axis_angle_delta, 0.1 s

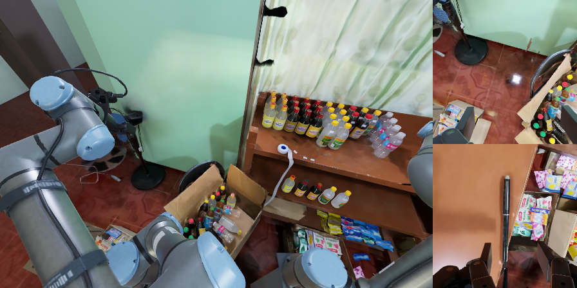R 369 -993 516, 3 -3 -100, -100 0 -3, 50. L 376 395 746, 48 0 -88, 2 -100 1, 88. Camera -109 41 1237, 68 -1 -74, 1 -100 3

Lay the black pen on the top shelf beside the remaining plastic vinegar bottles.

right position: 0.5 -1.3 0.0; rotation: 0.50 0.43 -0.75 4.1; gripper: 5.1
